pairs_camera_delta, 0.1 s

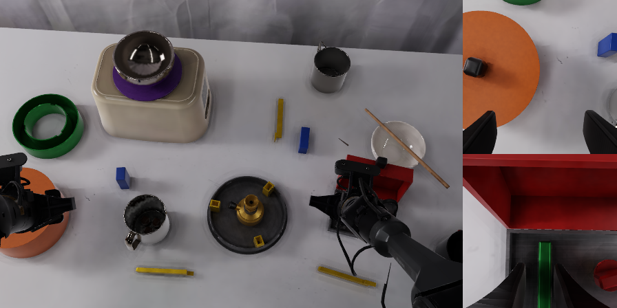R 240 111 1008, 10 5 99, 97 22 -11, 22. L -337 94 837, -7 4 100, 99 -15 7, 67. Camera 981, 0 -44 -90

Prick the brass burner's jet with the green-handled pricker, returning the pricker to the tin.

R: position x=+3 y=+4 z=+7 rotation rx=-0.3 ry=+0.2 rz=+0.6 grip=-1 | L: position x=+0 y=+0 z=+0 grip=+1
